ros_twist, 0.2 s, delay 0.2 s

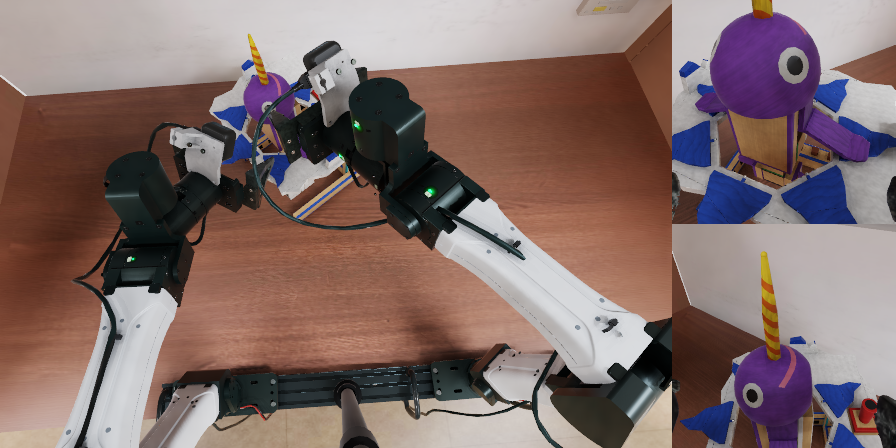R 406 58 370, 79 57 -23, 58 -81 -1, 96. L 378 162 280, 81 -50 -31, -52 -85 0, 96. Camera 72 31 786, 32 -2 -95, -7 -100 0

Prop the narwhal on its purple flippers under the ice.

finished: true
